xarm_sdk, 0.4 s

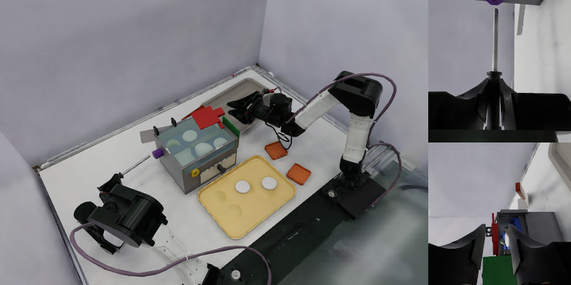R 445 -127 170, 97 24 -9, -7 -12 -99, 38. L 454 355 106, 61 -79 -4, -8 -1 -100, 18. Camera -154 415 903, 52 -39 -76, -61 -80 0
right.set_servo_cartesian([445.3, -127.0, 169.9, -95.4, -5.6, -75.3])
right.set_gripper_position(360)
left.set_servo_cartesian([453.7, 355.0, 106.2, -92.4, -3.9, -142.4])
left.set_gripper_position(170)

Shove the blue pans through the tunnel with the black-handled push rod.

right.set_servo_cartesian([444.4, -126.6, 172.7, -94.2, -5.4, -75.3])
right.set_gripper_position(366)
left.set_servo_cartesian([452.3, 353.8, 106.9, -92.4, -3.6, -142.4])
left.set_gripper_position(2)
